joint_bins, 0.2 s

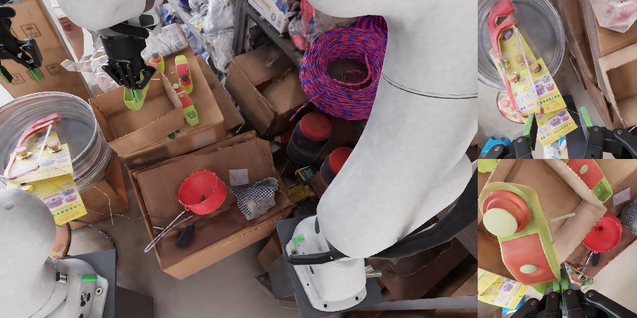R joints 19 23 25 -106 -2 117 71, 415 108 164, -22 -2 -97, -42 -90 12, 4. L joints 25 -2 -18 -137 -1 134 10, 484 369 186, -1 0 -100, 0 -100 0, 59. Camera -106 -7 718, 47 -17 -87, -19 -98 9

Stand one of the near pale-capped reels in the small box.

132 137 126 133 126 131 134 0 128 128 128 128 128 128 128 171
